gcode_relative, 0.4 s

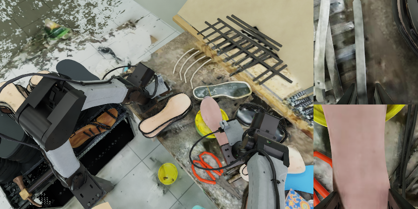R 429 -79 82, 16 15 -98, 89 -45 8, 48. L 396 260 21, 43 -14 -89, -29 -96 1, 21. Camera 152 -4 766, 30 30 -91, 70 -72 -1

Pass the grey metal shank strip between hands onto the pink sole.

T1 G91 G1 X0.2 Y-0.4 Z0.1 A0.1 B-0.2 C-0.1 S36.2
T2 G91 G1 X0.0 Y0.0 Z0.0 A0.0 B0.0 C0.0 S20.9
